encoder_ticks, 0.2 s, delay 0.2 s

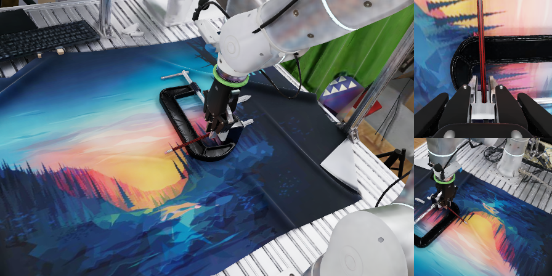R joints -15 -21 13 123 -8 53 -79, 504 -126 66, 0 0 -100, 99 -13 0, 17. Camera -19 437 815, 48 -51 -71, -53 -82 22
1878,1810,2193,3446,1956,2654,1155,17

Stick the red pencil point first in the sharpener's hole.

1915,1809,2183,3461,1909,2662,1221,28
